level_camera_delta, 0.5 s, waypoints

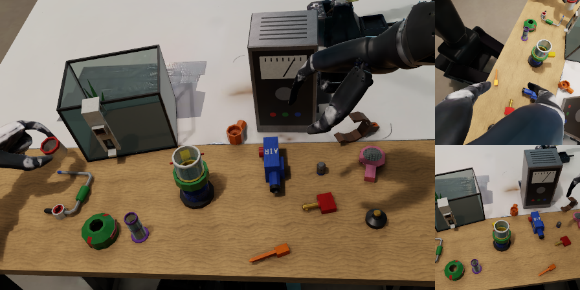R 50 452 416, -66 72 -24, -31 2 95, 52, tips -18 68 182, -20 140 190, -26 87 129, -44 91 126, -64 96 121. L -411 615 545, 86 51 6, 0 -11 99, 35, tips 10 93 158, 9 157 163, 19 114 109, 37 109 105, 54 114 103. Camera 710, -11 76 64, 99 14 0

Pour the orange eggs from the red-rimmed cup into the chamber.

R500500500500500500504t500500500i500500500 L518469443514518492465r500500500
